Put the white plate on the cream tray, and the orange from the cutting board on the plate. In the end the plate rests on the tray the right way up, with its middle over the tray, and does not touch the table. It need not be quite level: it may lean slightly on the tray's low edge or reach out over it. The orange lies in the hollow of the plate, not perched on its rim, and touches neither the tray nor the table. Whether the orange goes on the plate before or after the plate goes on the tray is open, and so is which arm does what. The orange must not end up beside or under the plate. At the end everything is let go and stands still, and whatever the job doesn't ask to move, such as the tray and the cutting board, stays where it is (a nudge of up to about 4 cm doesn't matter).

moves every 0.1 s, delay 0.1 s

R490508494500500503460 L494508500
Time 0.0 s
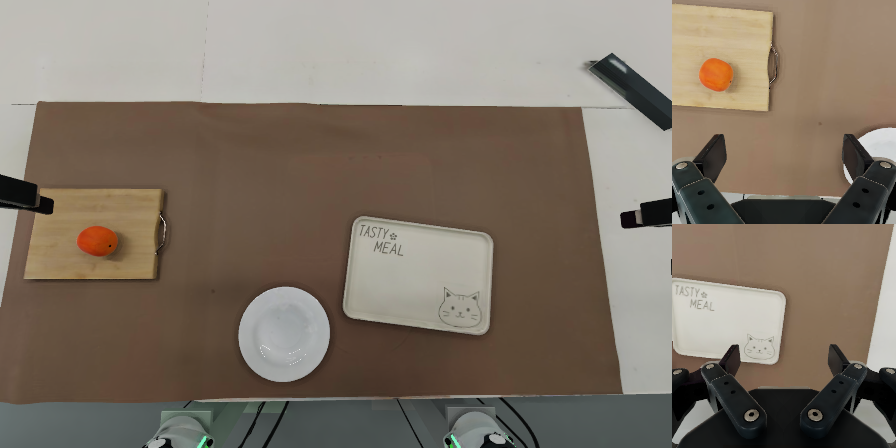C581 R609591272500600502600500501087e605548154 L395596274501600496600499509087e400550160

R481515489500500506460 L489516499500498500500
R463528478500500511460 L479529499501497500500
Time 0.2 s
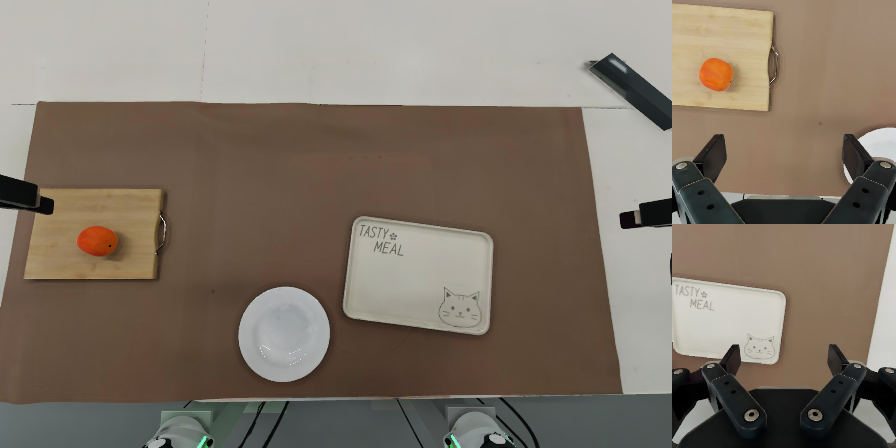C581 R608592271499600501600501501070e605548154 L395597274501600496600499510087e400550160

R449538469501501515465 L472539498501495500500
R439545458501501518481 L466548495502495500500
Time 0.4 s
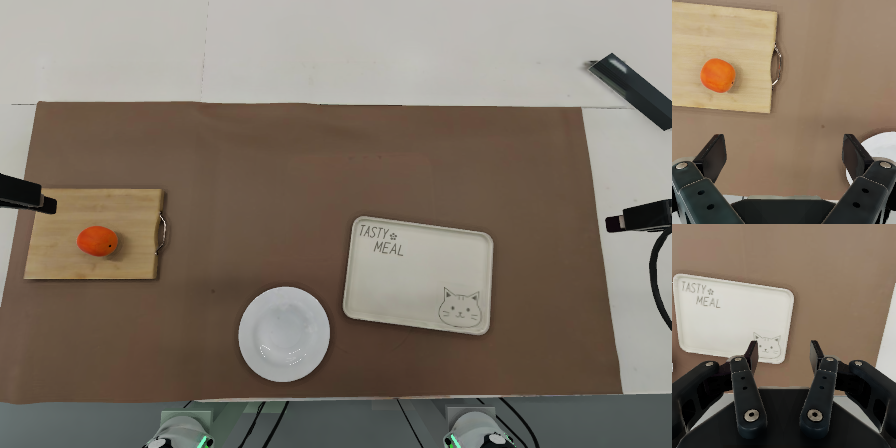C581 R602597270493600500600507502046e605548152 L391602275501600496599499512087e400550160

R434548450502502520489 L463552492502495501500
R432550446502502521500 L462554489502495501500
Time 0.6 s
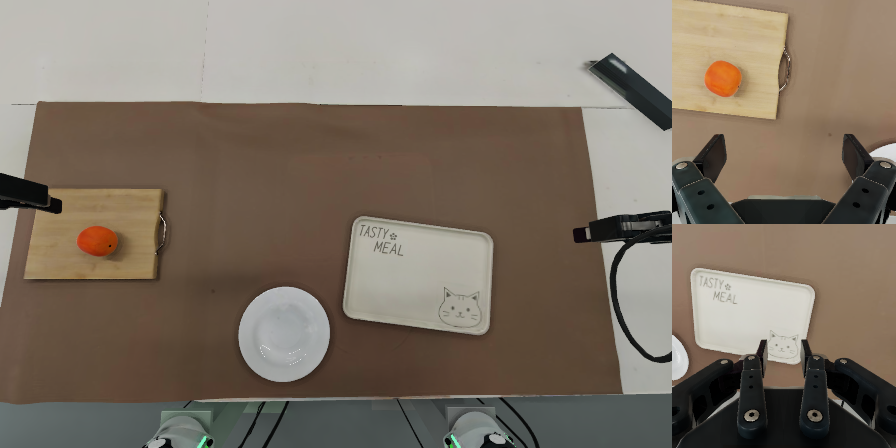C581 R592604265484599499599516502035e605547146 L385611276501600496599500516087e399550160

R432551445502503521500 L461554486502495501500
R433551446502503521500 L460554486502495501500
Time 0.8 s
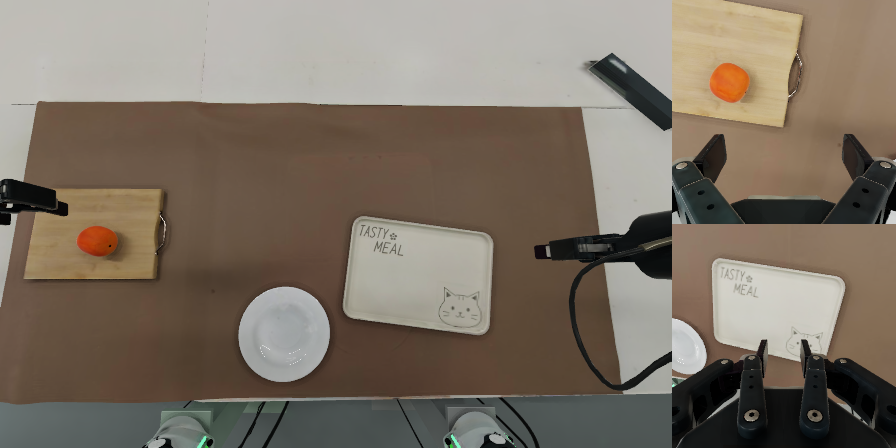C581 R582612259474596499596526502035e606547140 L380620275501600496598500520087e398550159

R434551447502503520500 L460553486503495501500
R435550449502502520500 L461554487503495501500
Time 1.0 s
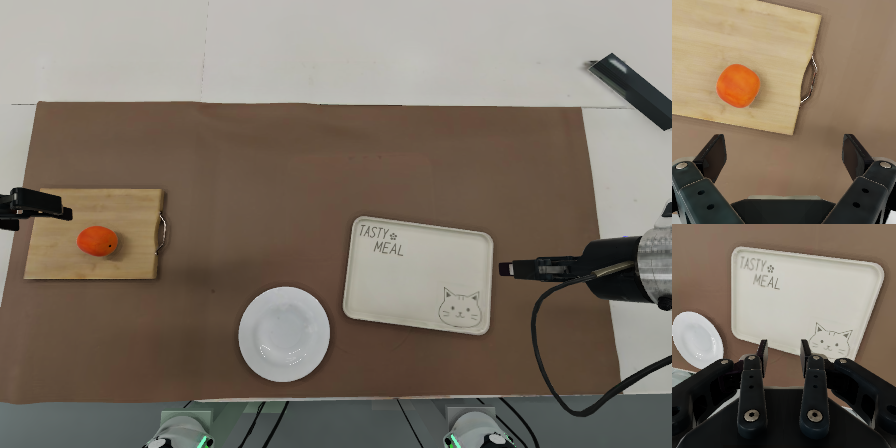C581 R571620252464593499593536501035e606547134 L373628274501600497597500523087e397550159

R436549450502502521500 L462554489503495501500
R437549451502501521500 L466554490502496501500
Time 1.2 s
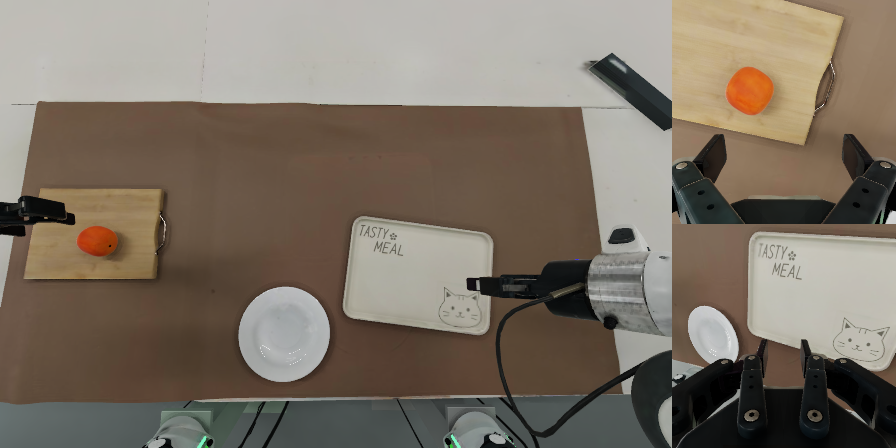C581 R561628245455589498589545500035e607547130 L367637273501600498596500527087e396550159

R439548452502501521500 L470553493502497501500
R439548453503501520500 L478550496
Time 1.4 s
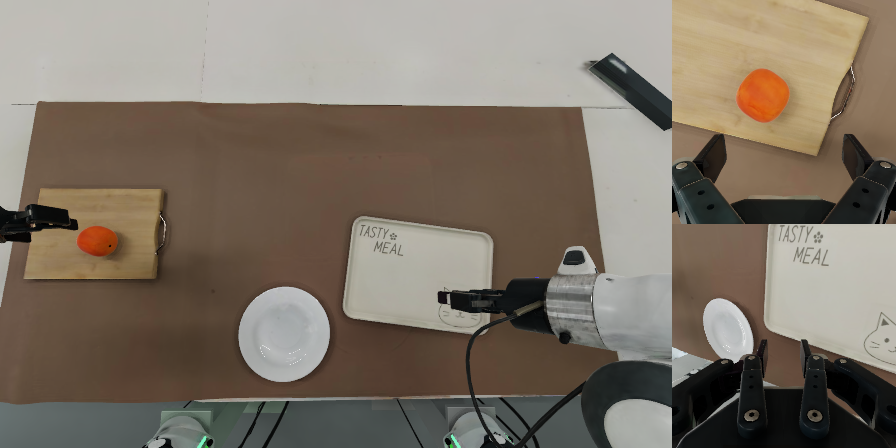C581 R550636239445584498584555500035e608548127 L362645271500600499596500529087e395550159

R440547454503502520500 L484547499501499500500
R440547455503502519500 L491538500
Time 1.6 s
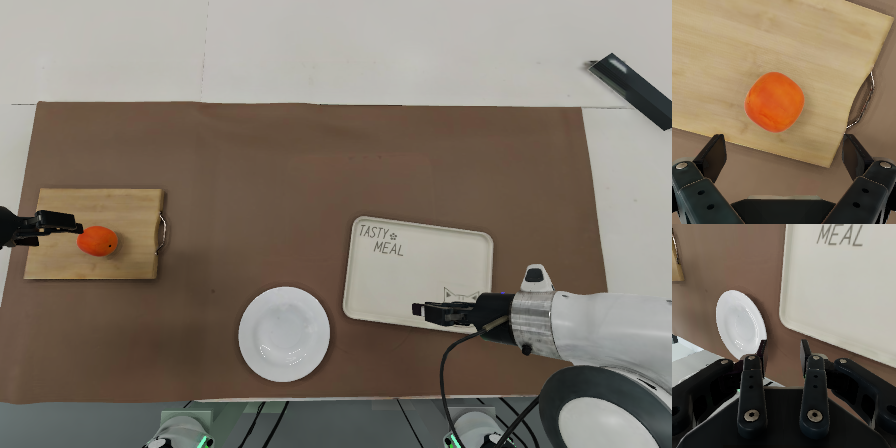C581 R540644233437577498577563499035e609548127 L359652270500600499595501531087e395551161

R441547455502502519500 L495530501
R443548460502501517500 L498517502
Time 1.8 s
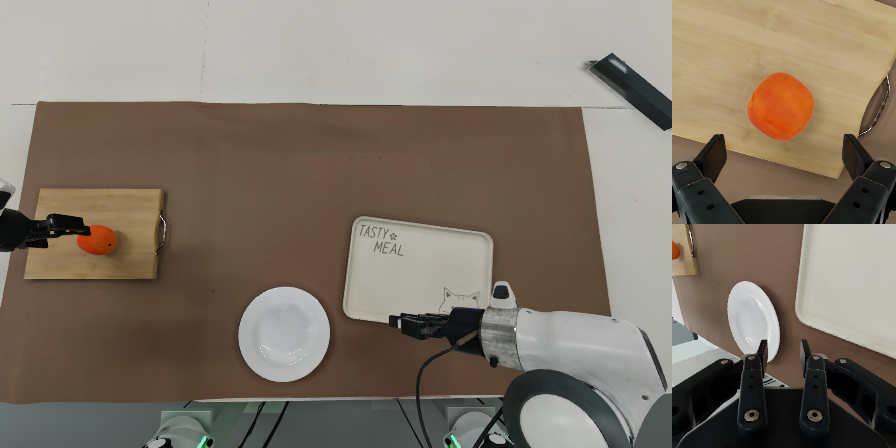C581 R530651225429570499570571499035e609548128 L358658270499600498595501531087e394552163

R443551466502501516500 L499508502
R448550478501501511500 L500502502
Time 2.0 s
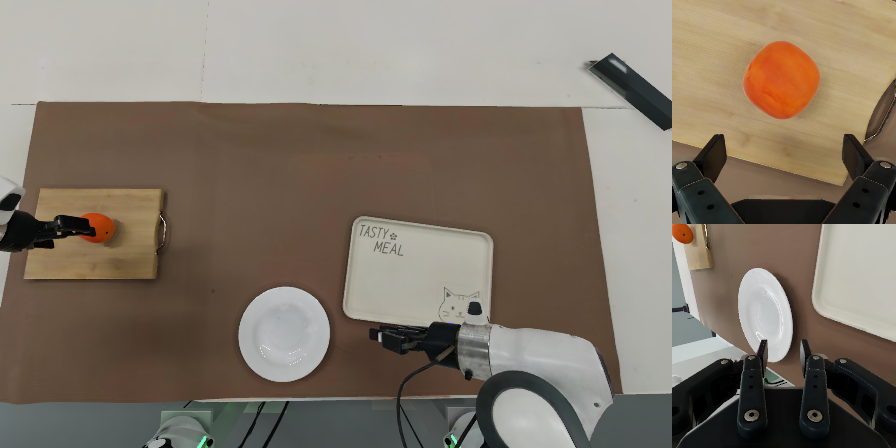C581 R521657218422562499562578500035e608547131 L358660270499600498595502531087e394552164

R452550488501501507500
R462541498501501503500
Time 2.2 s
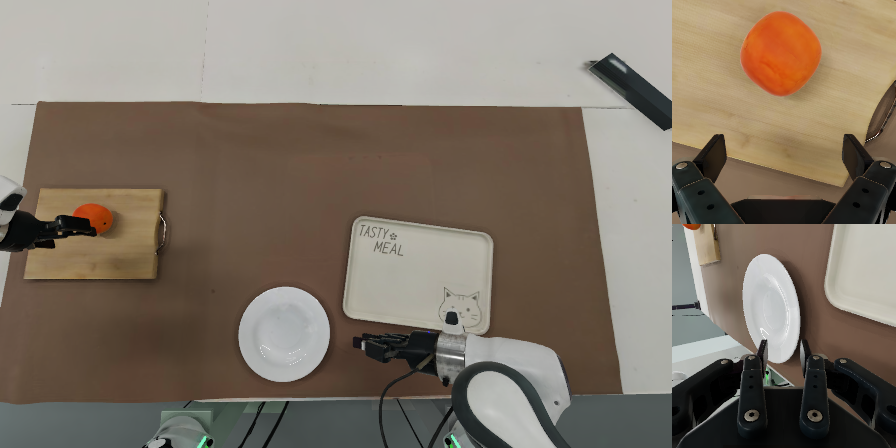C581 R514665213419559499559581499035e604547137 L358660270499600499595501531087e394552164

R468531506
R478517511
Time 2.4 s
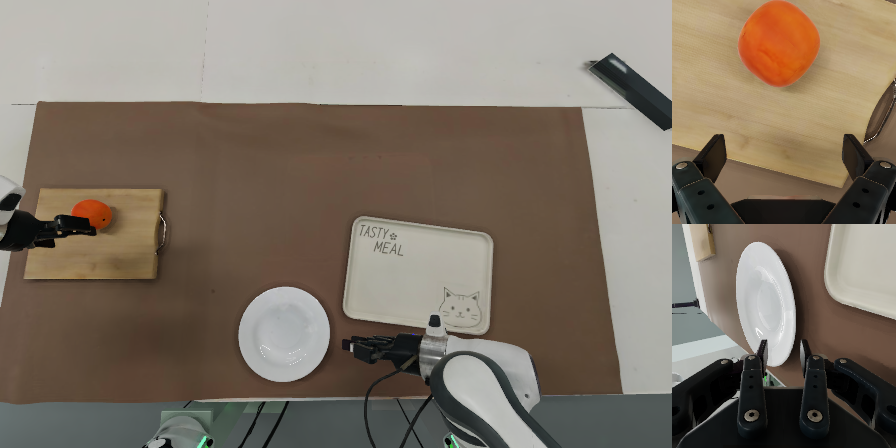C581 R509671212419558499558581499035e600547143 L358660271500600499595500530087e394552164

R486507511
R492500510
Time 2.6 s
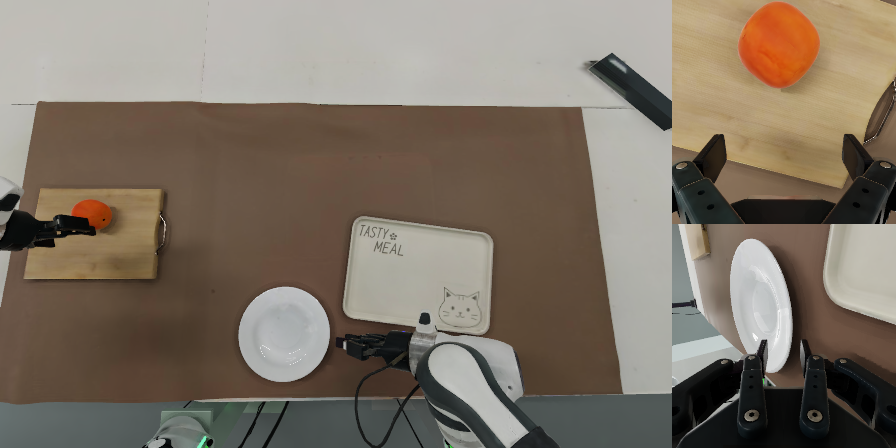C581 R507674213419558498558581499035e597548147 L358660271500600500595500530087e394552164

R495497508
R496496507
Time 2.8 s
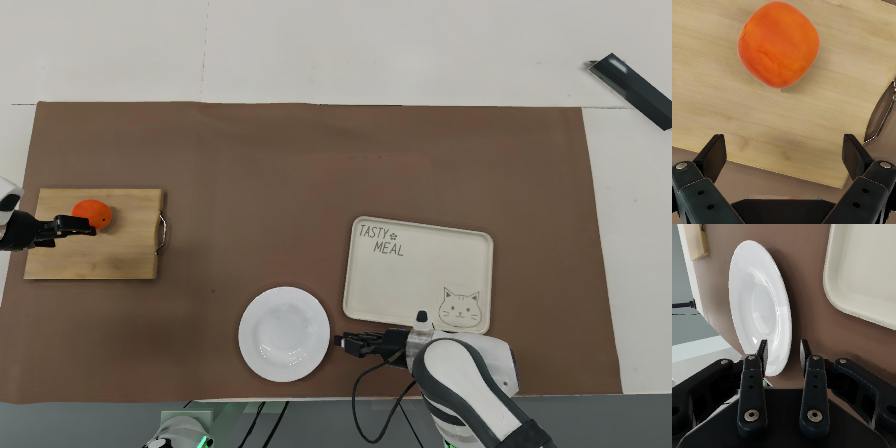C581 R507674213419558498558581499035e597548148 L358660271500600500595500530087e394552164

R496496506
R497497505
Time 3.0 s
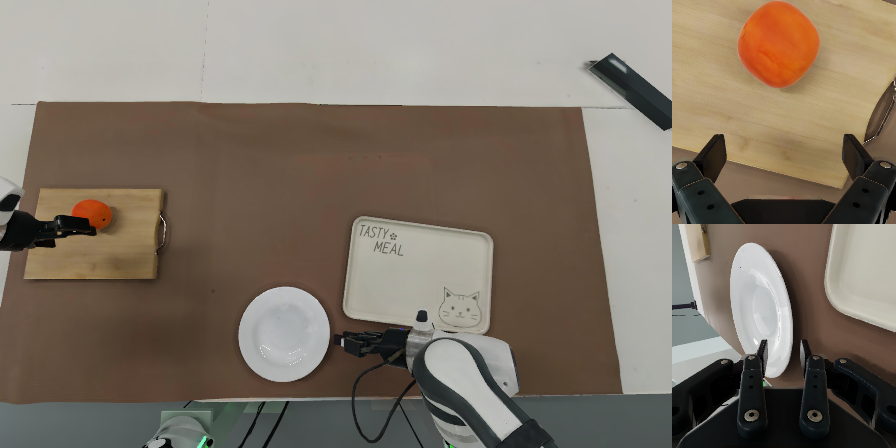C581 R506673214418558500558582499035e597548148 L358660271500600500595500530087e394552164

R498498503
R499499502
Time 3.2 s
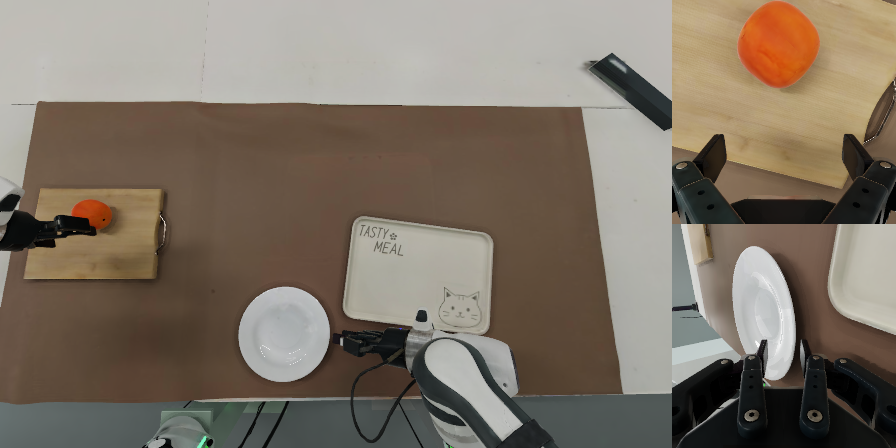C581 R506673215418558500558582500035e597548148 L358660271500600500595500530087e394552164

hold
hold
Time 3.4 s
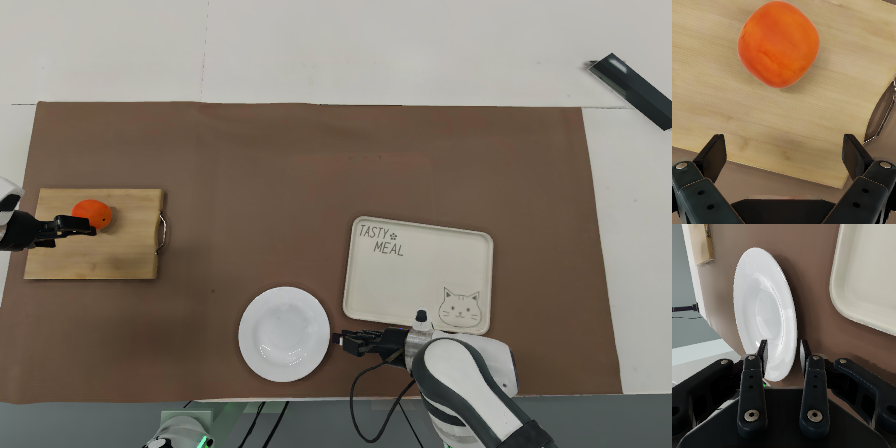C581 R506673215418558501558582500035e597548148 L358660271500600500595500530087e394552164

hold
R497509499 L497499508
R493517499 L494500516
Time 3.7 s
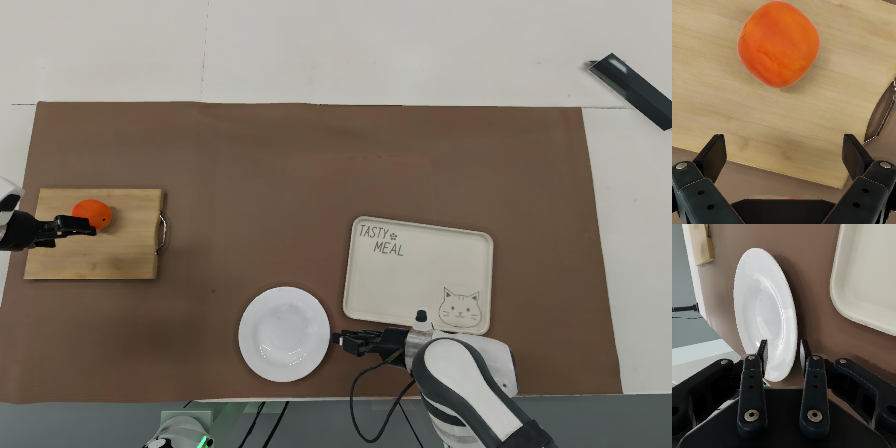C581 R506673215418557501557582500035e596548148 L358660271500600500595500530087e394552164

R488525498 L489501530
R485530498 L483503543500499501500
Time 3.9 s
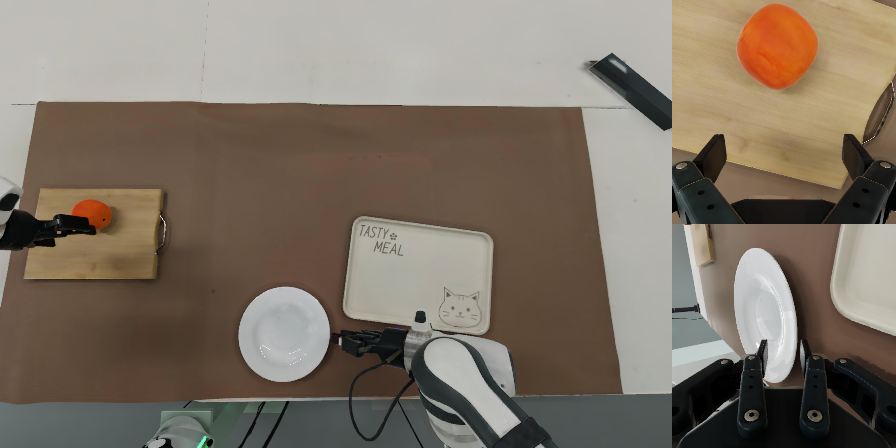C581 R505675214418557502557582500035e595548149 L358659272501600501595499530087e394552165

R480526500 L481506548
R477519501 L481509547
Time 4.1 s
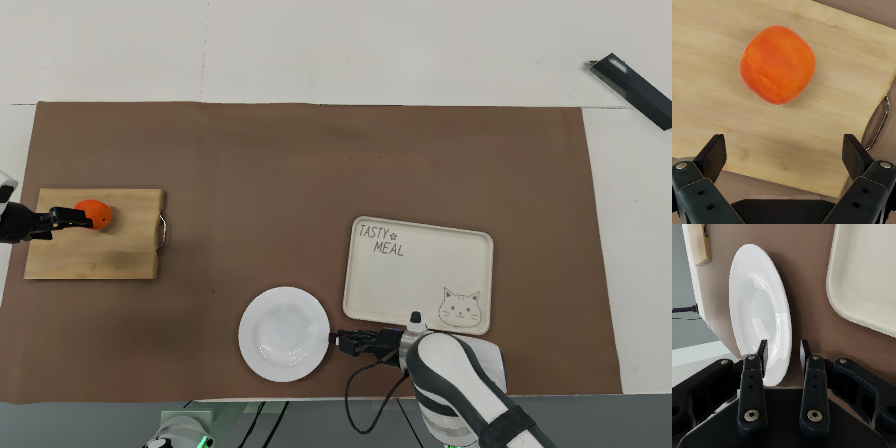C581 R502678214418557502557582500035e592549153 L355658278500600503595499531087e393554169

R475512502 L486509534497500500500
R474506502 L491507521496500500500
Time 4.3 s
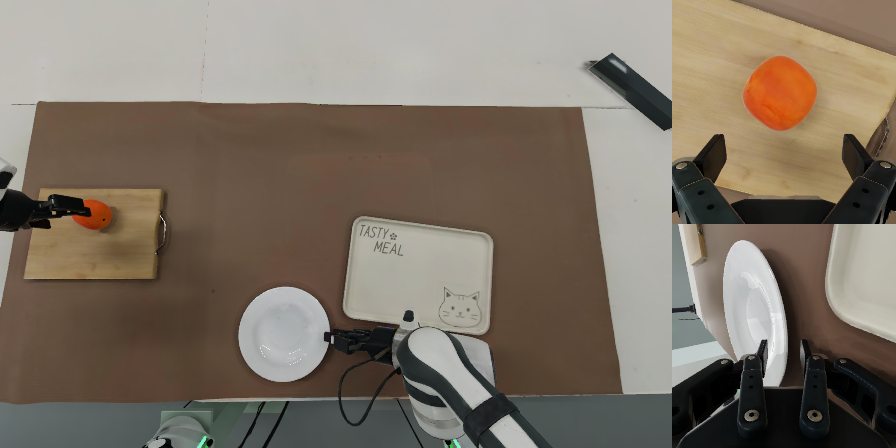C581 R499681214418557501557582500035e590550155 L353660284499600503595500531087e393556174

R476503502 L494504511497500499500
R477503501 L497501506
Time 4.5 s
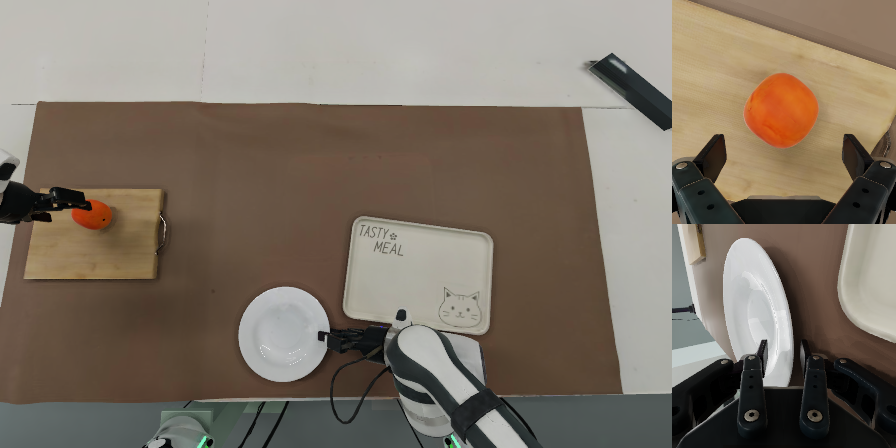C581 R495681214418557501557582500035e588551157 L353661286499600502595500531087e392558176

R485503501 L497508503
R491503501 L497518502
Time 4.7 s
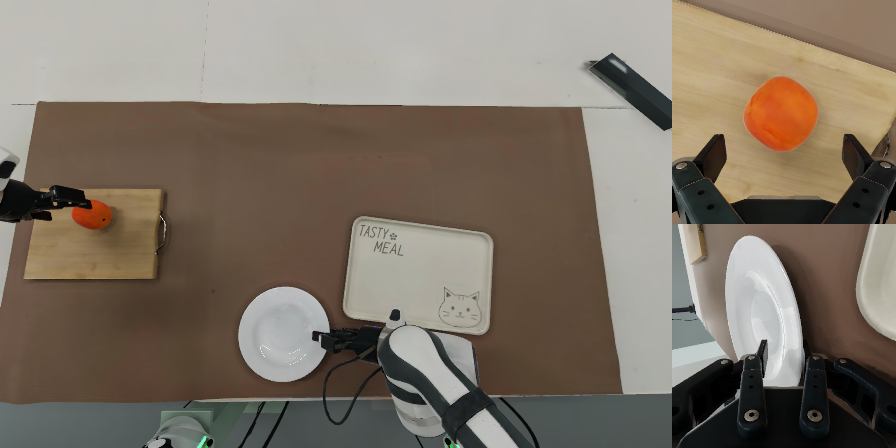C581 R493681214418557501557582500035e587551158 L352661286500600502595499531087e392558177

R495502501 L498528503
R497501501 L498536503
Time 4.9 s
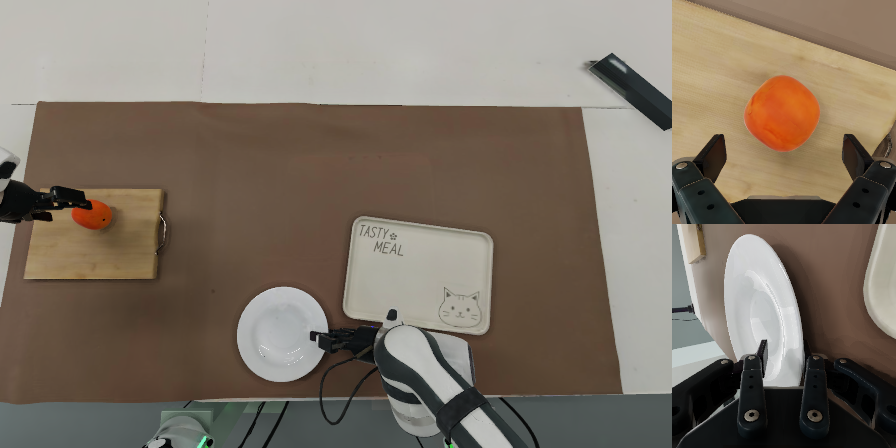C581 R492681214418557501557582500035e586551158 L352663285500600501595499531087e392559178

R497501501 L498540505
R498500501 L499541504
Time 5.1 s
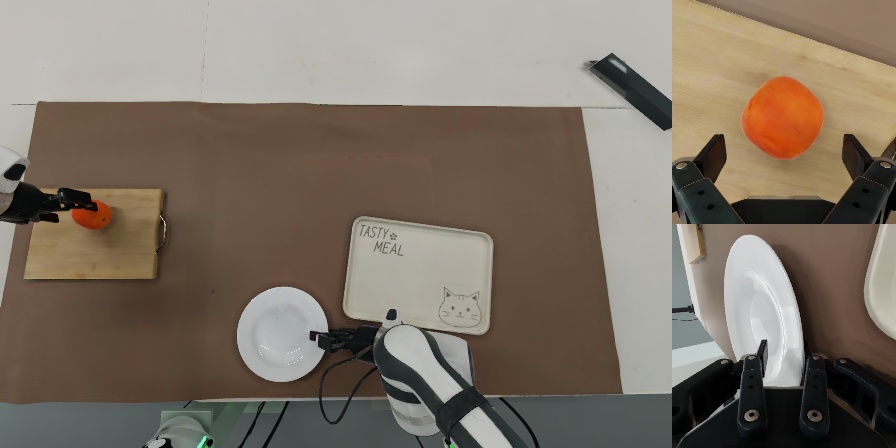C581 R492681214418557501557582500035e586551158 L352668286501600500595499531087e392560180

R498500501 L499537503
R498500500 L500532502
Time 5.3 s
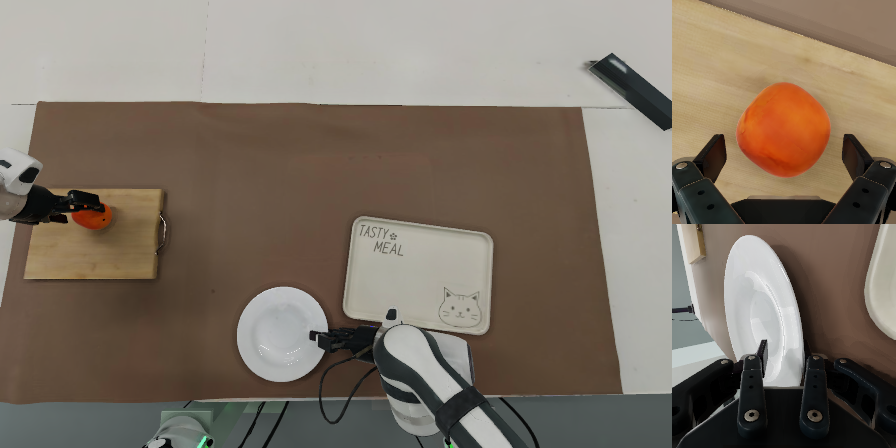C581 R492681214418558501558582500035e586552158 L352674286500600500595500531087e391562182

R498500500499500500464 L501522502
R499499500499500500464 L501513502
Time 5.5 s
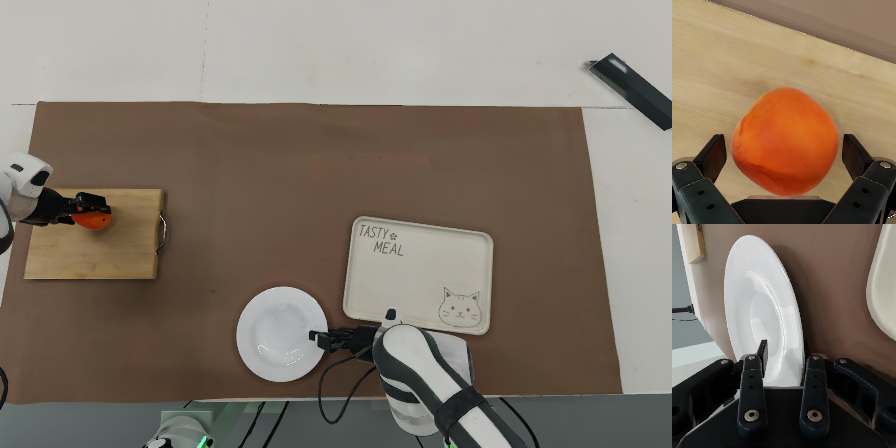C581 R492681214418558501558582500034e586552158 L352678286500600500595500531087e391563184

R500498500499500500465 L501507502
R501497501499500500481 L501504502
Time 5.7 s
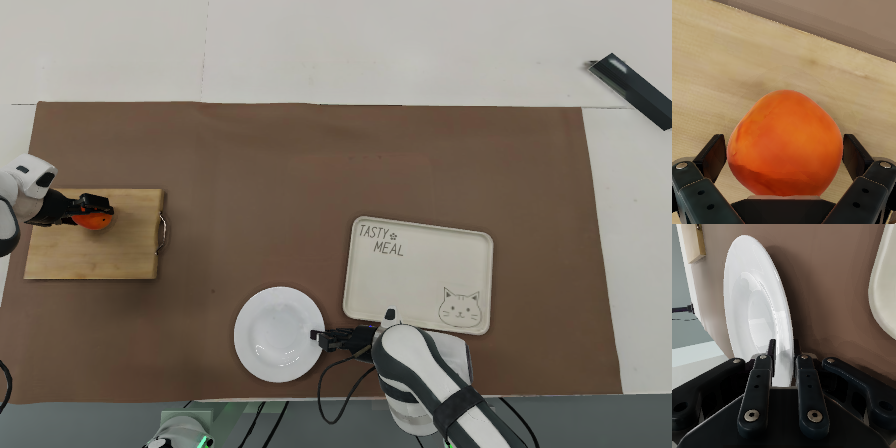C581 R491681214418557501557582500013e586552159 L352678286500600500595500531087e391563184

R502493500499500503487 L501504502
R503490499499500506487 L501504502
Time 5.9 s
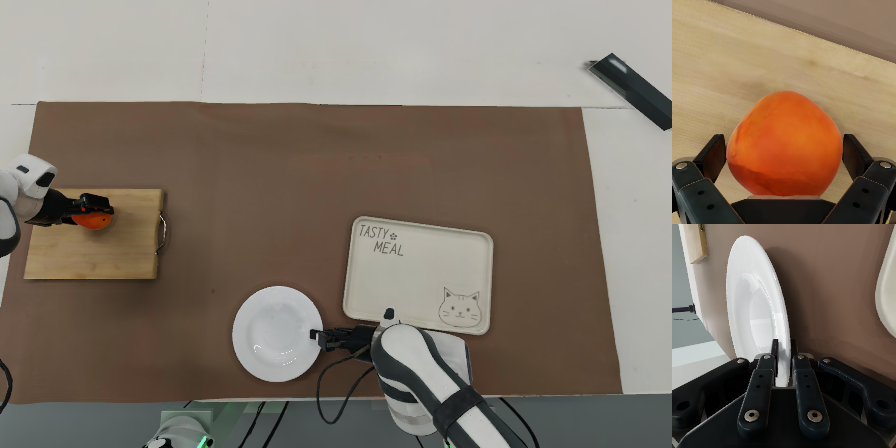C581 R490681215418557501557582501012e586552159 L352678286500600500595500531087e391563184

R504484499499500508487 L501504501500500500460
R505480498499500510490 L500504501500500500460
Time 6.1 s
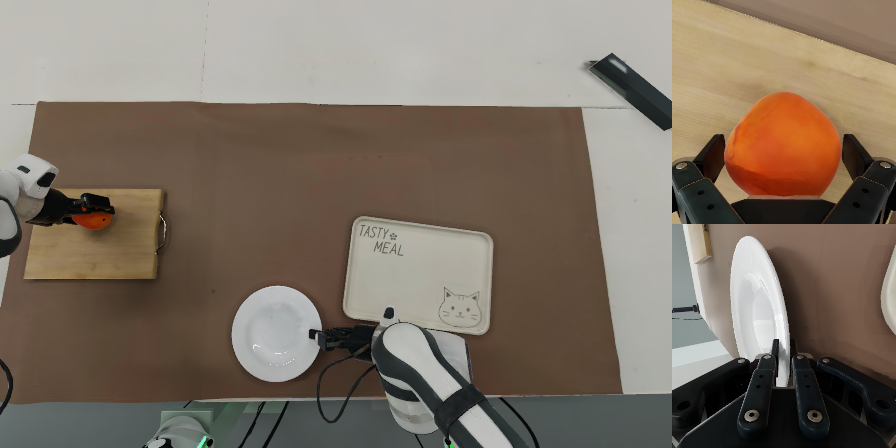C581 R490679215416554500554584500010e586552159 L352679286500600500595500531087e391563184

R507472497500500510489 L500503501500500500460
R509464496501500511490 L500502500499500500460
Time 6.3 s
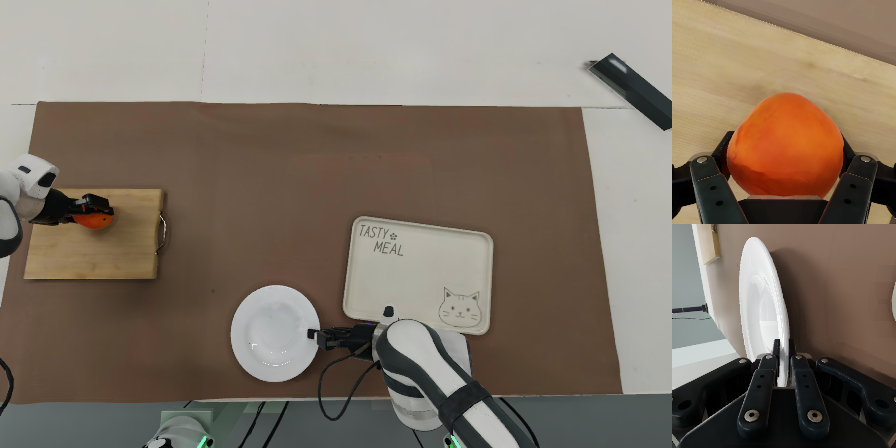C581 R489677215414550499550586499009e586552159 L352679286500600501595499531071e391563184

R511462495502500510491 L500503500499500500460
R511459494502500511491 L500503500499500500460
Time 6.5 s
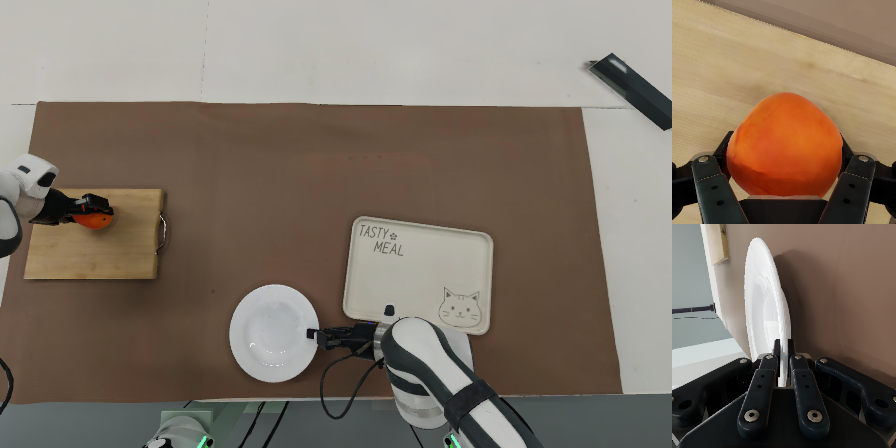C581 R489674216412548500548588499009e587551158 L352679286500600501595499531071e391563184

R511466493502500509491 L500492500499500500460
R511474493501500506491 L500482500
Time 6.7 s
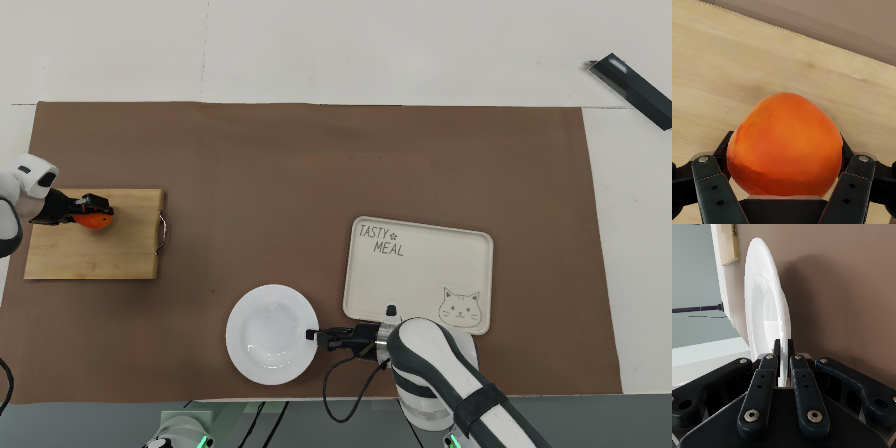C581 R489670216410544500544590499008e589550156 L352679286500600501595499531071e391563185

R511481492501500505491 L500463500
R510485492500500504491 L500445499
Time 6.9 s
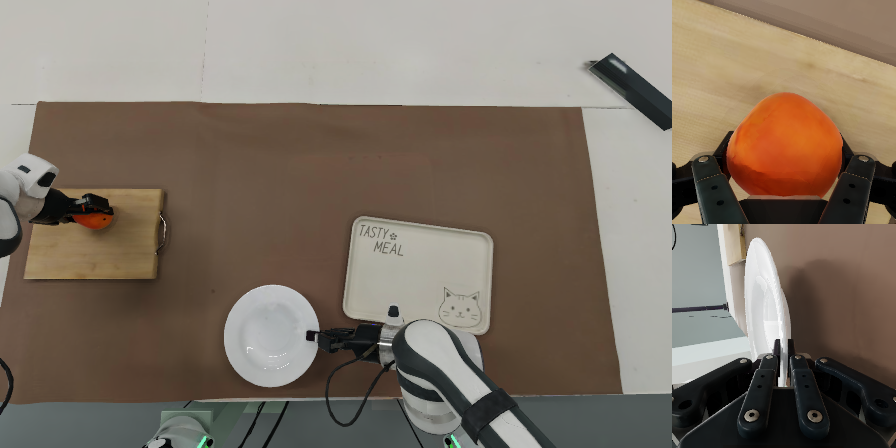C581 R489669216410544500544590500008e590550155 L352678287501600500595499531071e391563184

R509486493500500504491 L500440499
R509486494500500504491 L499442496
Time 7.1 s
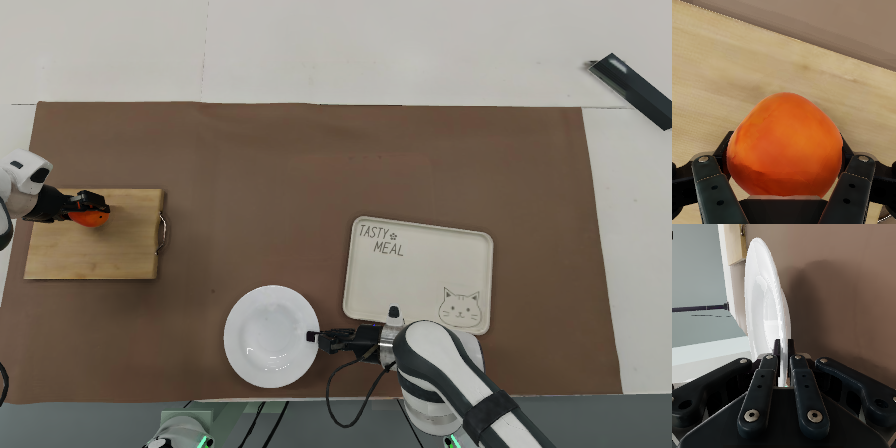C581 R489669215410543500543590499008e590550155 L352672288502600500595498531071e391562183

R509486495501500503491 L497458494
R507488496 L496474493
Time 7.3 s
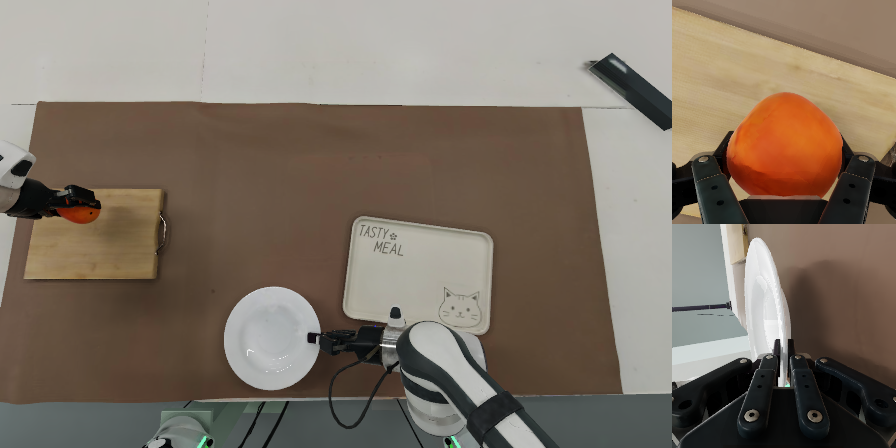C581 R490668215409542500542591499008e591549154 L353665288502600501595497530071e391561181

R504492497 L495484493499499503490
R501496498 L495488493498499503490
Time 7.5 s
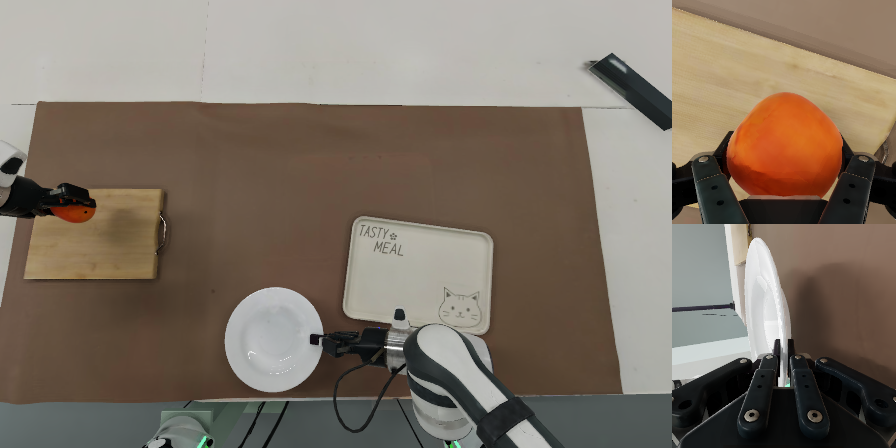C581 R492665214409541501541591500008e593549152 L353664288502600501595497530071e391560180

L495488493498499503490
R497503500 L495488493498499503490
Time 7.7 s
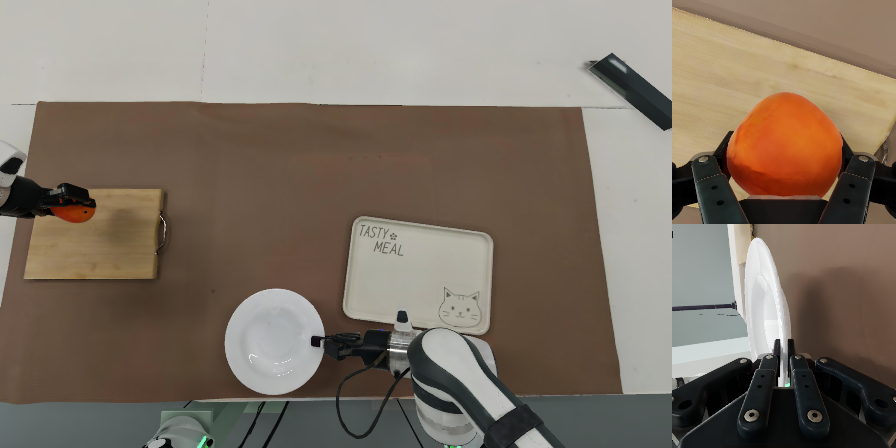C581 R492664214408540501540592500008e594548151 L353664288502600501595498530071e391560180

R497504501 L496488494
R497504501 L498489496
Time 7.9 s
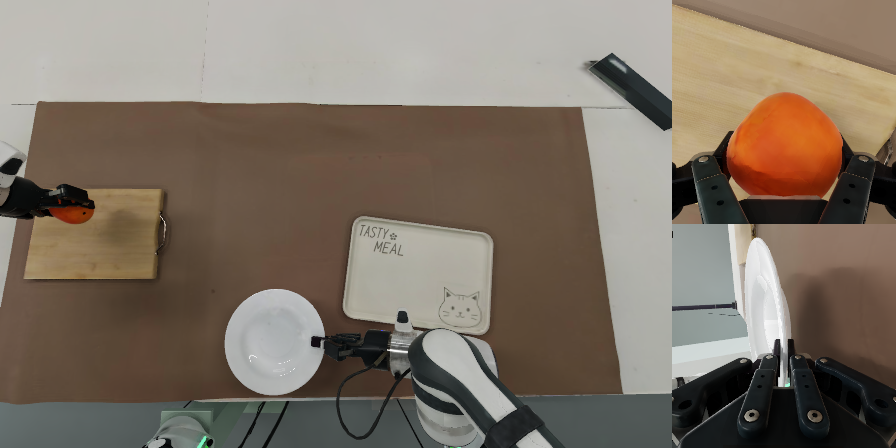C581 R492664214408540501540592500008e594548151 L352663287501600500595499530071e391560180

R497504501 L500492497
R498504502 L501497499
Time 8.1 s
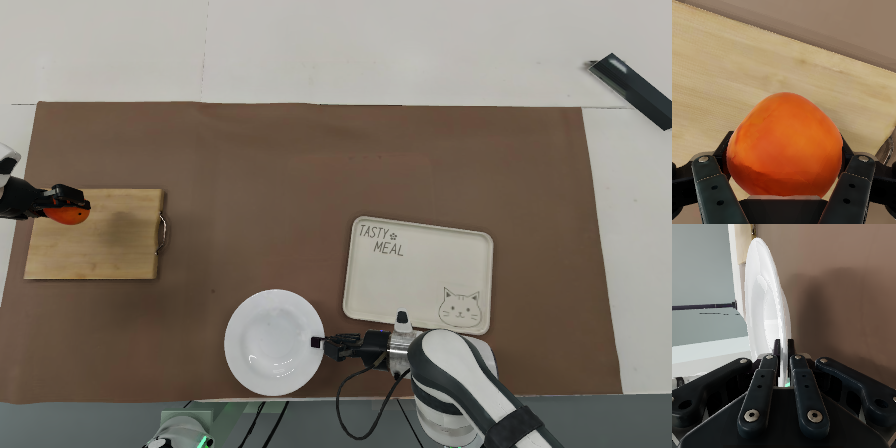C581 R492664214408540500540592500008e594548151 L351661286500600500595500531071e392559179

R498504502
R498504502 L501503500
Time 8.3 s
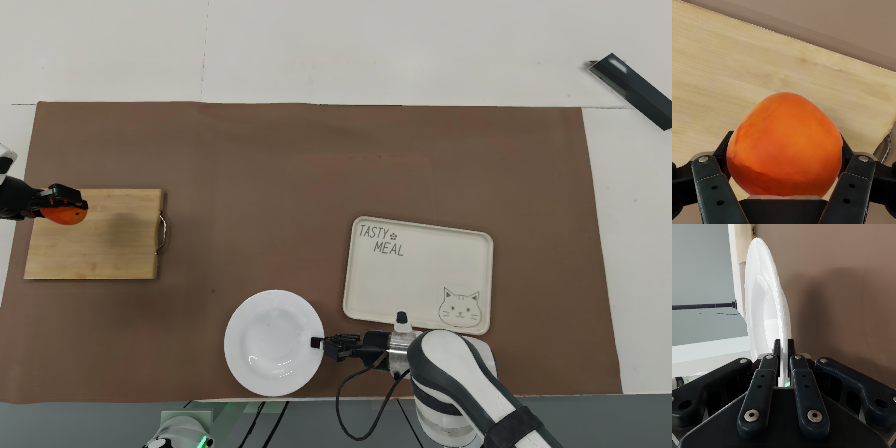C581 R492665214409540500540591500008e594548151 L352660286500600500595500531071e392559178

R498504503 L501504500
R498502503 L500504500
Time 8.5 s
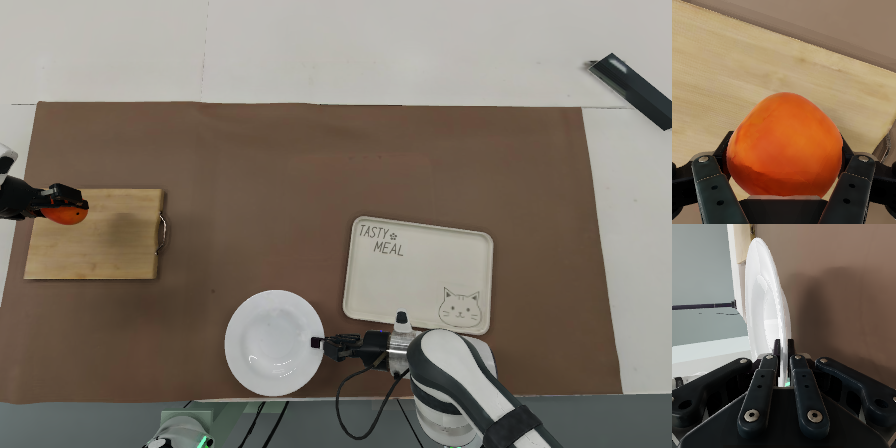C581 R492665213409541500541591500008e593549151 L352660286500600500595500531071e392559178

R498501503 L499504500
R498500503 L499503500
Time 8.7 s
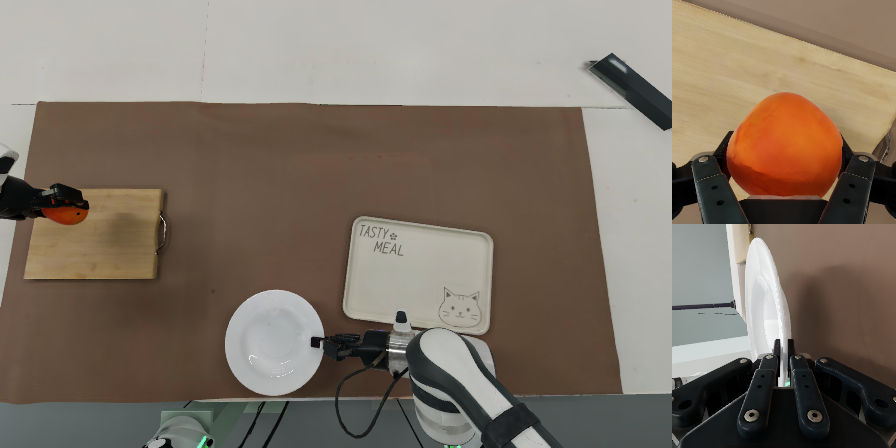C581 R491666214409541500541591500008e593549152 L352660286500600499595500531071e392559178

L499502501
L500502502
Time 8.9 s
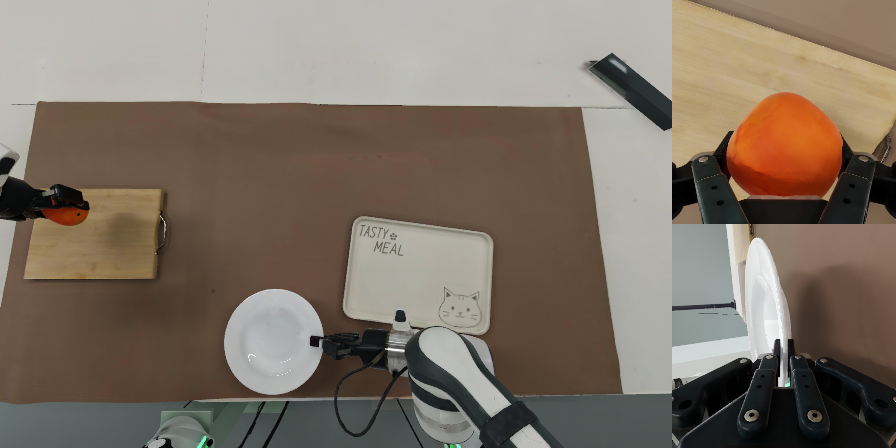C581 R491666214409541500541591500008e593549152 L352661286500600499595500531071e392559178

L500501502
L500501502
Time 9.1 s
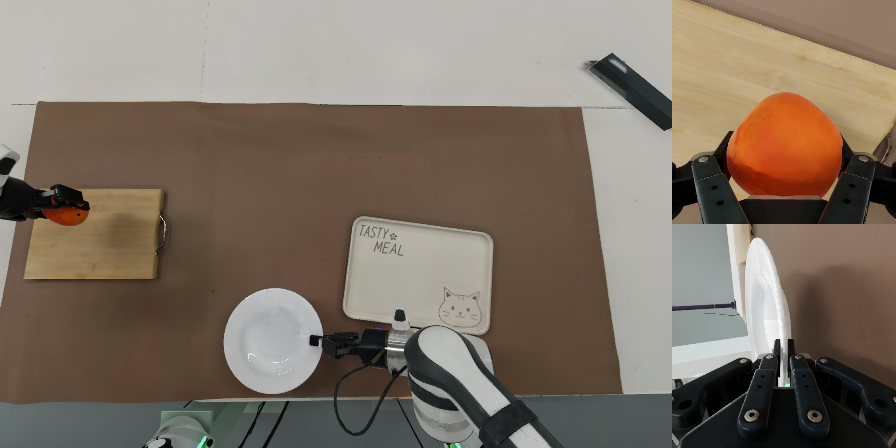C581 R491665214409541500541591500008e593549152 L352661286500600499595500531071e392559179

L499501502
L499500502
L499500502
L499500502
L499500502
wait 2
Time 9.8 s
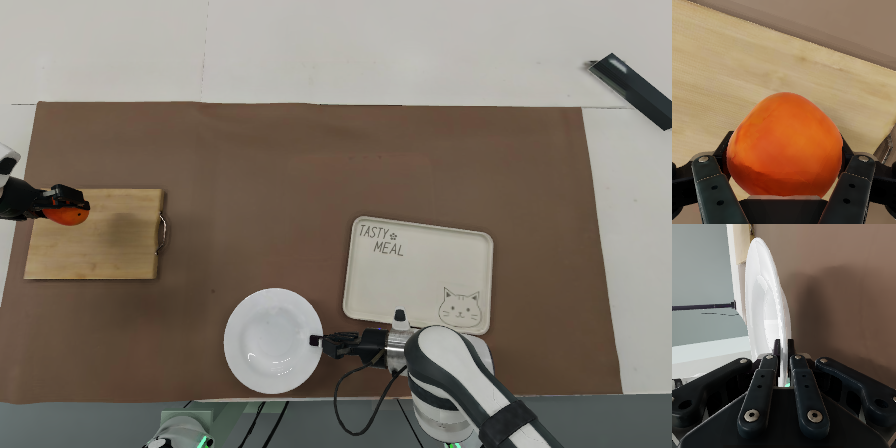C581 R491666214409541500541591500008e593549152 L352661286500600499595500531071e392559179

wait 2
R511500503
R521500507
